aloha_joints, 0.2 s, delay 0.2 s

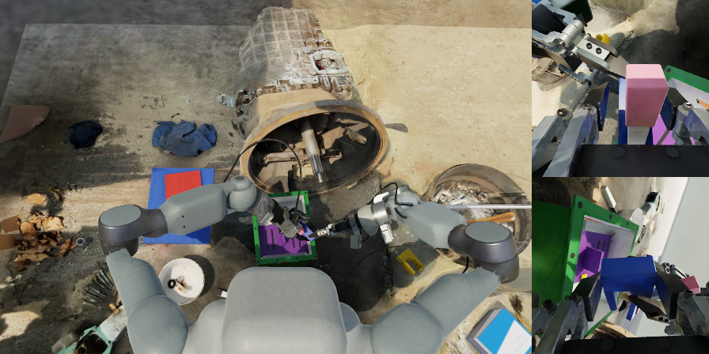R joints 4 39 -89 72 -84 26 59, 349 -124 244, -20 89 -42, -33 34 88, 52. L joints 4 -59 66 -83 -8 -23 39, 350 -116 251, -25 -76 -60, -64 59 -48, 45. Camera 7 17 1583, 38 1 -93, 2 -100 -1
[0.066, -1.025, 1.145, -1.447, -0.136, -0.393, 0.677, 0.44, 0.067, 0.683, -1.556, 1.249, -1.469, 0.462, 1.038, 0.51]

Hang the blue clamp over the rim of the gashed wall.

[0.089, -1.038, 1.126, -1.437, -0.120, -0.389, 0.683, 0.45, 0.067, 0.683, -1.556, 1.249, -1.469, 0.462, 1.038, 0.11]
